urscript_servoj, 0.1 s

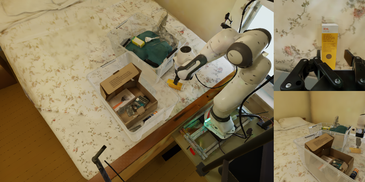R joints -4 1 8 -159 -3 158 -20, 374 31 19, -3 -1 -100, -47 88 0, 59. Camera -135 754 1262, 42 -29 -86, -56 -83 0
servoj([-0.0692, 0.0254, 0.1448, -2.7706, -0.0605, 2.7554, -0.3506])
rq_move(85)

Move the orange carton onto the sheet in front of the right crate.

servoj([-0.0566, -0.2869, 0.1380, -2.8479, 0.0378, 2.5190, -0.4507])
rq_move(87)
